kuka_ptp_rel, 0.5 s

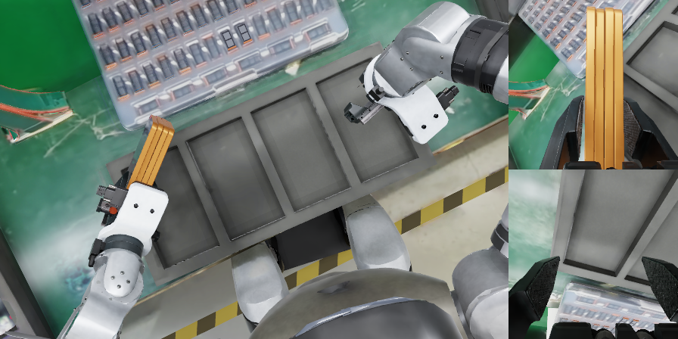R joints -118 -55 128 3 -38 -52 15, 257 -155 95, 1 0 -100, -40 92 0, 82. L joints -71 115 -99 -44 -59 10 14, 246 205 122, 72 -20 -67, -58 -70 -42, 32. Camera 174 20 741, 6 4 -100, -32 -95 -6

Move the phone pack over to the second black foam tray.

R: GRIP(82.2)
L: PTP_REL {A1 -0.80, A2 2.52, A3 0.45, A4 7.70, A5 -5.93, A6 -0.89, A7 -10.74}
L: GRIP(0.0)
